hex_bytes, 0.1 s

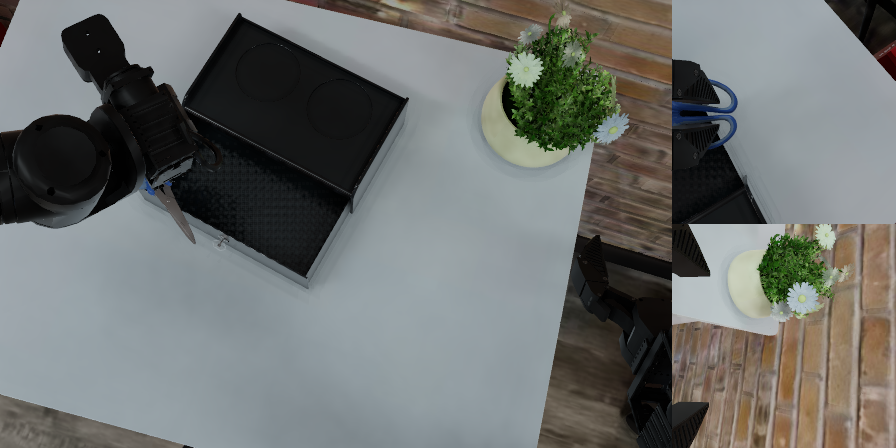R 340 880 229, 10 57 82, 99 2 -13, 108. L -227 911 340, -26 96 14, 83 15 54, 20. Camera 1010, 0 96 27, 100 0 0

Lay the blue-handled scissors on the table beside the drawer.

8008008008008008000008227DC8147EA7FD83FFFF
